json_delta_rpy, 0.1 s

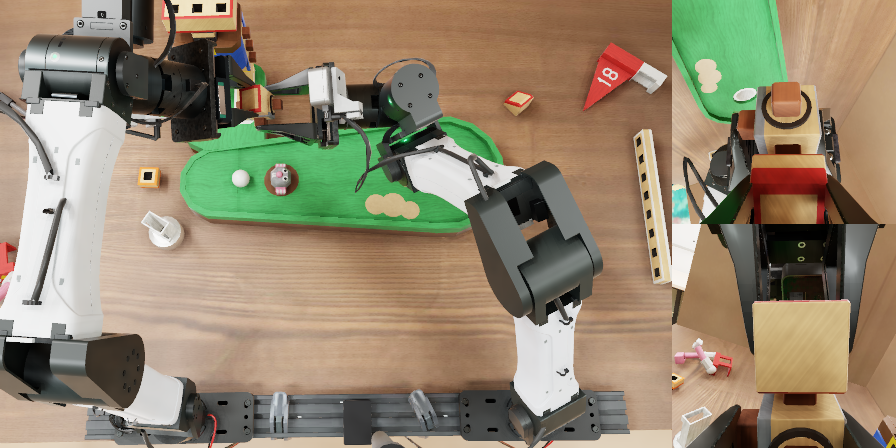R 377 116 253, -10 99 13, 95 5 32, 43. L 368 130 294, 29 -58 -76, 94 3 34, 31. Camera 32 22 907, 28 1 -96, -1 -100 -1

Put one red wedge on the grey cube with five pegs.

{"right": {"position": {"x": -0.5, "y": 0.0, "z": 2.3}, "rotation": {"roll": 0.0, "pitch": -0.1, "yaw": -0.1}, "grip": 0.30}, "left": {"position": {"x": 0.2, "y": 0.1, "z": -1.0}, "rotation": {"roll": 0.1, "pitch": 0.1, "yaw": 0.1}, "grip": 0.19}}
